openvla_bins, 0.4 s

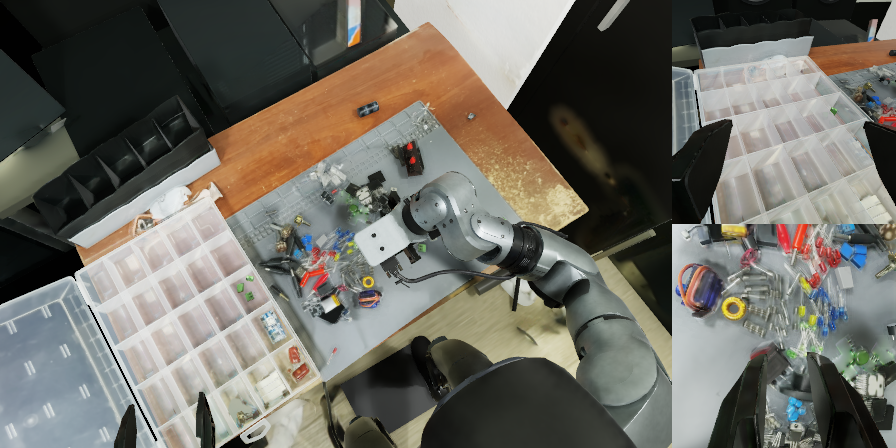R 67 30 709, -41 36 84, -51 -85 12, 23. L -204 222 555, -14 -84 52, 98 -18 -3, 82. Camera 748, -1 -30 -96

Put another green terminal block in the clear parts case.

195 106 139 107 125 98 74 128 128 128 128 128 128 255
